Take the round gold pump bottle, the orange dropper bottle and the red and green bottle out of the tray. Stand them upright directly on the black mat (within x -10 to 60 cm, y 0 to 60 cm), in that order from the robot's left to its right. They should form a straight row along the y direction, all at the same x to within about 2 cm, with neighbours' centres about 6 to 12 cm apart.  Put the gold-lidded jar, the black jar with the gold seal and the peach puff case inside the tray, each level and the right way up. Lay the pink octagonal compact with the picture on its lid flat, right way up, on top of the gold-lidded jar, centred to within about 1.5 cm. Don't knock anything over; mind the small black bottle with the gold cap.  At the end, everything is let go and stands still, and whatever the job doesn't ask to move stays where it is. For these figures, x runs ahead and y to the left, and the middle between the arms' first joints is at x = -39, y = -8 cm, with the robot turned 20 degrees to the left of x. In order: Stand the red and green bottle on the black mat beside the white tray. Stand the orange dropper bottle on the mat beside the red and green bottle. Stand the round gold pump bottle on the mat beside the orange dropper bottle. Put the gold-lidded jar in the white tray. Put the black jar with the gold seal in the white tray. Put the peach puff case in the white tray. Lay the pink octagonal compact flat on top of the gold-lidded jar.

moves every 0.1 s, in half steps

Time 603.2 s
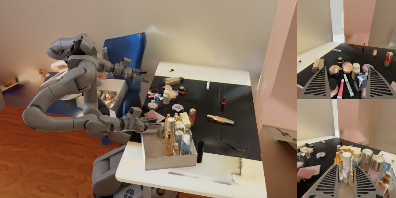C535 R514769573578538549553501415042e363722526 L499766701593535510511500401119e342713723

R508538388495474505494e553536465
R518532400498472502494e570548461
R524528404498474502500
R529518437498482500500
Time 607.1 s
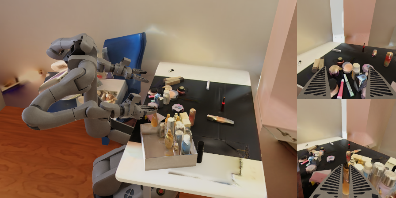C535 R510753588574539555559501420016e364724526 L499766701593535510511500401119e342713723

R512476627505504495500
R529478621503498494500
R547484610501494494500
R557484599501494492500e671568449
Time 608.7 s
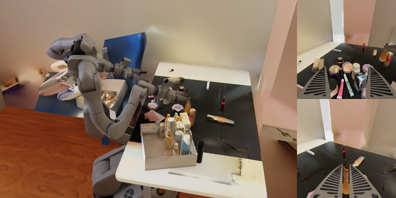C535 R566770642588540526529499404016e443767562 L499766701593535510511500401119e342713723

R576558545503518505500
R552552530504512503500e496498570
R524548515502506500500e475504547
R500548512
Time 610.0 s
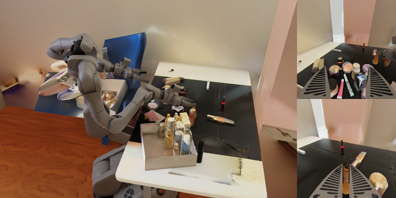C535 R578786649589541518519500402019e440767578 L499766701593535510511500401119e342713723

R500502500502500502520
R498502502500500500513
Re491500507
R480492497e477504507
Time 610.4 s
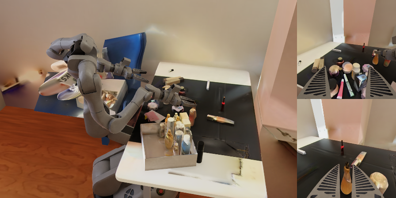C535 R577786649589541518519501402034e439767578 L499766701593535510511500401119e342713723

R463484491
R438470481500498500500
R421460473500496498500
R416444452501484494500e426512435
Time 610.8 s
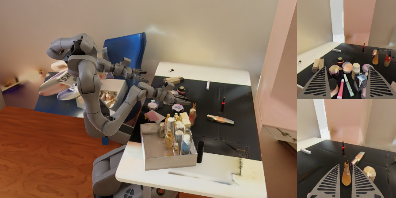C535 R565778645589540522523502403034e431769573 L499766701593535510511500401119e342713723

R419432430504474488500e427506389
R429430419504468484500
R434434420504464484500
R444442423502468486500
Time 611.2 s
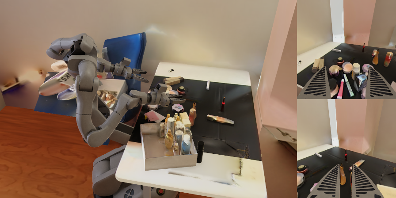C535 R554762629586528542543502410034e418766546 L499766701593535510511500401119e342713723

R445458434502470488500
R446470436503474492500
R444480436503478494500
R440488427503480496500
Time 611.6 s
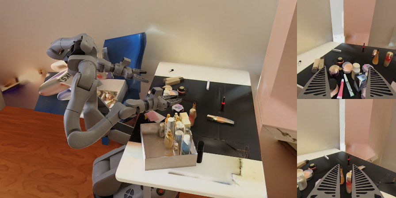C535 R546753617581521555556500417034e407755528 L499766701593535510511500401119e342713723

R435496416504482499500e400426450
R429512399502486502500e394424467
R425524386499488504500
R430542379497488510500
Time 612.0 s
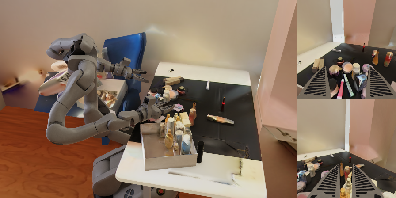C535 R532751595573520566567500426034e387741520 L499766701593535510511500401119e342713723

R437552374494486511500
R452568378488480514505
R466580382484478516505
R480580396482476516500
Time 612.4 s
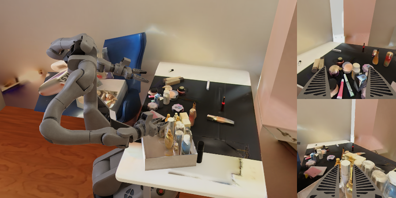C535 R522765572560532573577502436038e386734515 L499766701593535510511500401119e342713723

R487578407482476514500
R502556444485484508500
R512538475489490505500e540488477
R507518495496494501500
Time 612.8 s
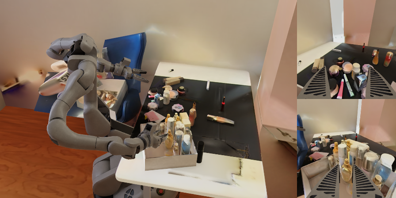C535 R522775562550542576583502444038e394731510 L499766701593535510511500401119e342713723

R502506498
hold
hold
hold
R510508516
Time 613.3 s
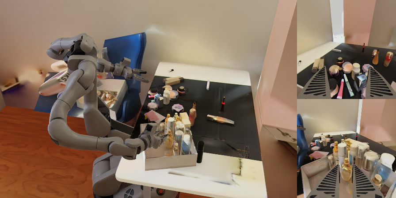C535 R522776562550542576583501445038e395731509 L499766701593535510511500401119e342713723

R520520531
R529522536
R529520538
R529518536
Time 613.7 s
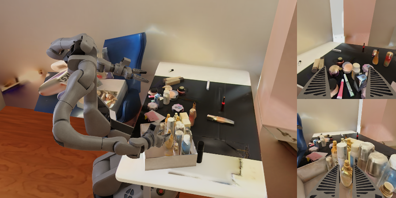C535 R527781570550541576583502445038e399733509 L499766701593535510511500401119e342713723

R527518536
R522514527
R519512521
R512508512
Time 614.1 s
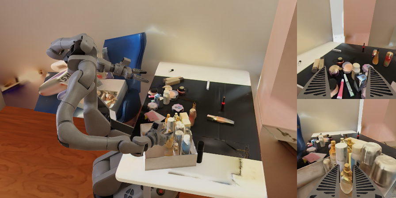C535 R530783575550541577583502445038e403735509 L499766701593535510511500401119e342713723

R508504503
R502502498498500500478
R501502496498500500478
R499502496498500500490
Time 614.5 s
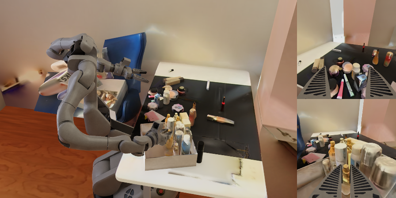C535 R531783576550541576583501445022e404735509 L499766701593535510511500401119e342713723

R500502498498500500494
R498502498498500500494
R498502498498500500494
R500502498500502500504
hold
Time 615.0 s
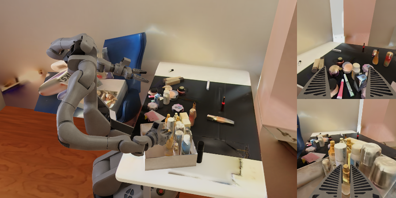C535 R531783575550541576583501444022e403735509 L499766701593535510511500401119e342713723

hold
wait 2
R492482497
R485462492
R471428488
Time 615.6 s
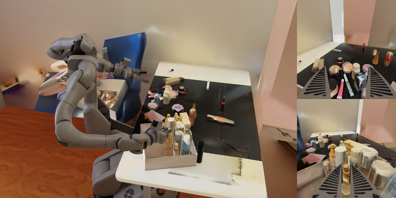C535 R530779574551541575583500444022e402734509 L499766701593535510511500401119e342713723

R462408485
R452390485
R447380487
R451376503508506499500
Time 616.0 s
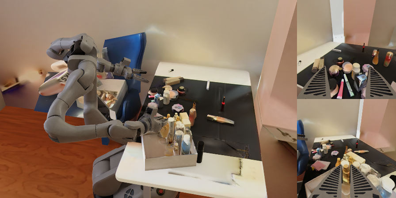C535 R522752570552540576582500443022e393727508 L499766701593535510511500401119e342713723

R455376518513512496500
R466380544520522487500
R473388565525528481500
R488400587525530477500e416534577
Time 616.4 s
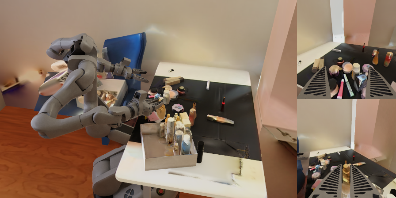C535 R517731578564527572575501433022e380729515 L499766701593535510511500401119e342713723

R502416601523530477500e434536580
R518440618519522482500
R532456620512514486500
R541476623506504489500
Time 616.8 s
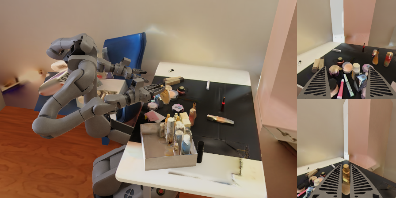C535 R522721603578510562562503421022e379738524 L499766701593535510511500401119e342713723

R546488622501500492500
R552498616499496496500e666526439
R555502615497494495500e686510443
R555506601494496497500
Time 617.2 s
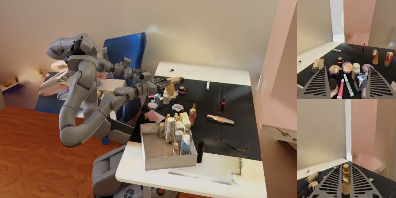C535 R531725626577511562562505422022e408744516 L499766701593535510511500401119e342713723

R555500584494498497500
R559500571494502497500
R564500563494504497500
R570500564494508497500
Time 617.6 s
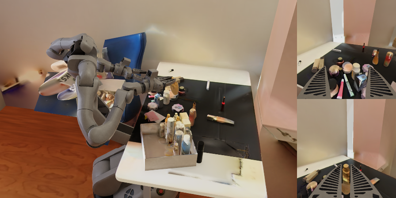C535 R540733641577517561561503421022e435748521 L499766701593535510511500401119e342713723

R576504565494512499500
R589512571494518501500
R596526576493522505500
R601540575494528511500
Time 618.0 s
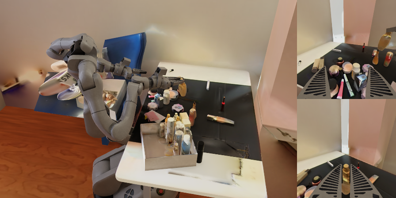C535 R554742652583524551552501415022e452758542 L499766701593535510511500401119e342713723

R601552569494534513500e539530697
R594564564494534515500e513516692
R579580568495530520500
R569588558498526516500
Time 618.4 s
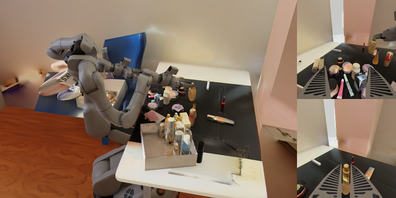C535 R575759664589537526528500404022e457761579 L499766701593535510511500401119e342713723

R559596553500522514500
R538590530501514508500e472494571
R518582517502506502500e458506543
R496578512
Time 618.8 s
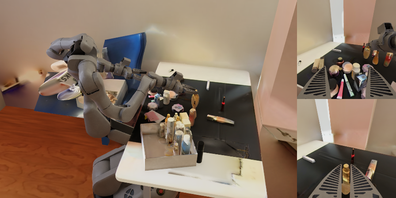C535 R582777669589541518520501402022e452760592 L499766701593535510511500401119e342713723

R495560505
R500534502
R500524500e473504520
R500510500e475502523
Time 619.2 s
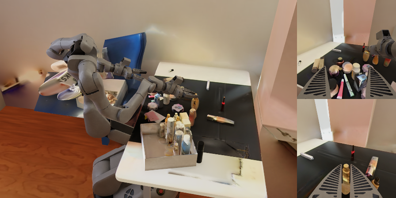C535 R582783669590541518519501402022e449761592 L499766701593535510511500401119e342713723

R491512507
R497504504
hold
hold
hold
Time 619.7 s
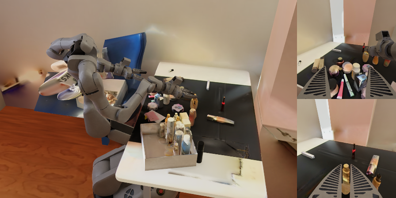C535 R581784669589541518519501402022e447761594 L499766701593535510511500401119e342713723

R502502498500500500521
R502502498500500500521
R500500498500500500514
Re492498511
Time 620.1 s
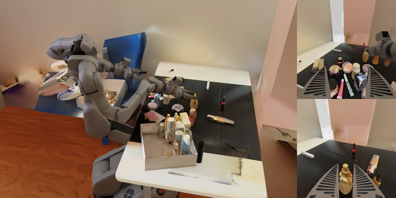C535 R582784669589541518519501402041e447762594 L499766701593535510511500401119e342713723

R482490496e476504511 L521508511501510494500
R458486498 L543516524501520490500
R457470476500494500500 L559524537500528486500
R464460457500488498500 L569524538500534484500
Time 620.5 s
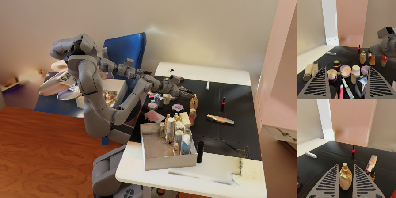C535 R576779666589541521522502403041e443764590 L507769705596529495495499400119e347715728

R480444425501474492500e487528407 L576530545499540490495
R492432402501464490500e503522365 L582532546501542496495e592532565
R496434382497462494500 L586534546505544505495e615518575
R499438377494460497500 L588534549507544511500
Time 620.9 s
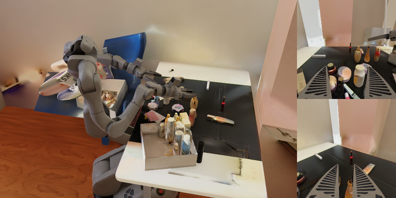C535 R574766651584536540542503409041e444767570 L520777711591528470469499405113e362719738

R502454371489462505500 L578530547512544516500
R500472369484464512500 L568526546515546520500
R506484372484470516500 L553514542517542521500
R514494369482478516500e549400364 L544498547520538517500
